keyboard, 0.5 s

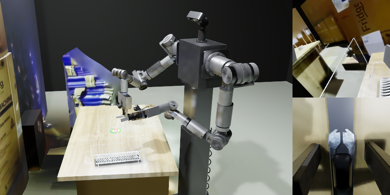R -152 855 1982, 0 100 0, -45 0 89, 39. L -96 625 1394, -82 2 -58, -51 44 74, 79. Camera 867, 0 34 94, 100 0 0

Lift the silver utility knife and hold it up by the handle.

R> r1 x39
